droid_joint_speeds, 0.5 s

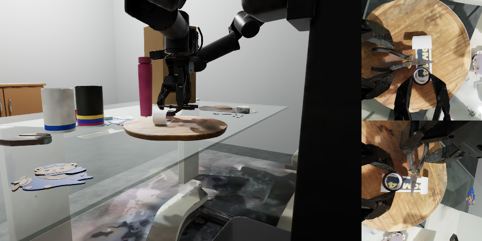R joints -28 -21 48 -61 17 -14 69, 340 -27 52, -27 58 -76, 91 42 0, 49. L joints -24 23 -69 -101 116 5 87, 257 -4 80, 1 0 -100, 31 -95 1, 54. Camera -242 757 193, 55 -82 -18, -83 -56 0

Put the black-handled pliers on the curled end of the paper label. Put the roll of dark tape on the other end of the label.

[-0.09, 0.11, 0.04, 0.33, 0.02, -0.18, -0.07, 0.65, -0.04, 0.09, -0.05, 0.21, 0.06, -0.04, -0.27, 0.63]
